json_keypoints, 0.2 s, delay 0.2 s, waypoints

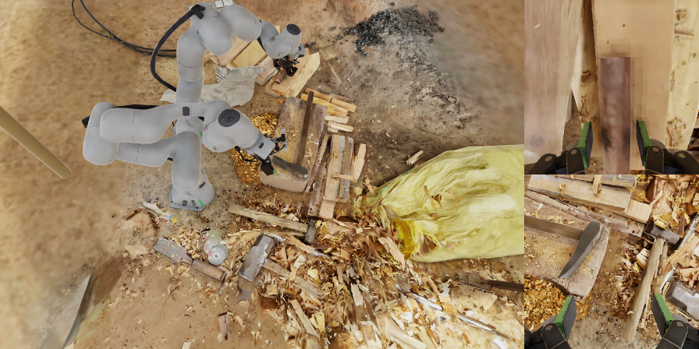R 346 -245 371, 44 0 -90, 3 -100 1, 88. L 464 446 120, -7 15 -99, 81 -56 -15, 52. Camera 260 -875 1524, 3 45 -89, 100 -7 0
{"right": {"points": [293.1, -244.6, 478.7, 344.2, -190.8, 370.1, 347.3, -298.4, 371.6]}, "left": {"points": [472.5, 428.1, 237.8, 493.3, 425.9, 114.2, 434.3, 466.8, 124.9]}}

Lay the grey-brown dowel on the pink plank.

{"left": {"points": [486.6, 422.4, 287.2, 506.6, 420.4, 163.5, 447.8, 460.8, 174.4]}}
